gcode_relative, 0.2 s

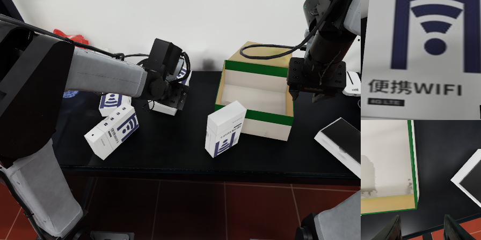R 314 -254 153, 18 -13 -97, -25 -97 8, 40. L 415 84 59, 67 -1 -75, -23 -95 -19, 87. Camera -83 -2 555, 62 6 -78, 5 -100 -3

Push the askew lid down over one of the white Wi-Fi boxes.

T1 G91 G1 X0.0 Y0.0 Z0.0 A0.0 B0.0 C0.0 S39.5
T2 G91 G1 X2.3 Y1.3 Z0.0 A-2.9 B0.6 C-0.5 S46.6
